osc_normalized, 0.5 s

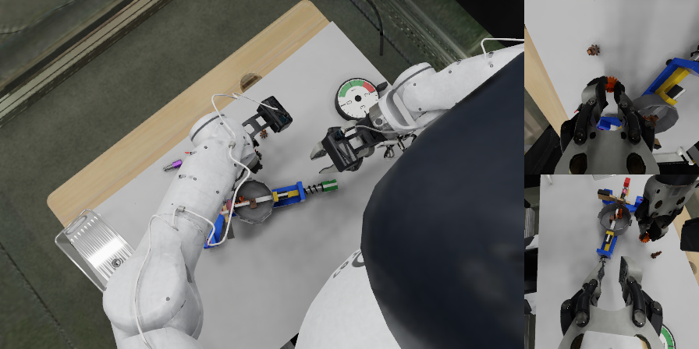R 271 -133 118, 14 81 -57, 98 -17 0, 27. L 387 -47 47, 0 -25 -97, -100 0 0, 11. Camera 189 84 1082, 14 -12 -98, -63 -78 0

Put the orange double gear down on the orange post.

[0.000, 0.000, 0.000, 0.000, 0.000, 0.000, 0.56, -0.223, 0.280, 0.313, -0.001, 0.022, 0.283, 1.00]
